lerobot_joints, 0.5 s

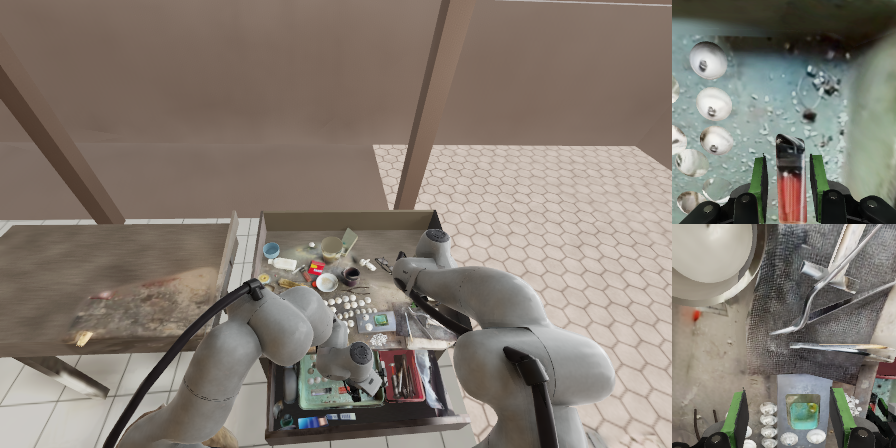R joints 3 11 1 -125 1 136 82, 554 -266 137, 0 0 -100, -98 -21 0, 62. L joints -26 48 -16 -125 56 166 -12, 311 -72 -142, 1 -1 -100, -98 -18 -1, 34. Camera -46 10 1099, 70 2 -71, 7 -100 3
{"right_j1.pos": 2.7, "right_j2.pos": 11.3, "right_j3.pos": 1.4, "right_j4.pos": -125.0, "right_j5.pos": 0.6, "right_j6.pos": 136.1, "right_j7.pos": 82.0, "right_grip.pos": 70, "left_j1.pos": -25.9, "left_j2.pos": 47.9, "left_j3.pos": -15.8, "left_j4.pos": -125.2, "left_j5.pos": 56.1, "left_j6.pos": 165.7, "left_j7.pos": -11.9, "left_grip.pos": 38}

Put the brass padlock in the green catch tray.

{"right_j1.pos": 2.7, "right_j2.pos": 11.3, "right_j3.pos": 1.4, "right_j4.pos": -125.0, "right_j5.pos": 0.6, "right_j6.pos": 136.1, "right_j7.pos": 82.0, "right_grip.pos": 71, "left_j1.pos": -23.5, "left_j2.pos": 44.2, "left_j3.pos": -18.4, "left_j4.pos": -128.0, "left_j5.pos": 54.0, "left_j6.pos": 163.9, "left_j7.pos": -10.0, "left_grip.pos": 39}
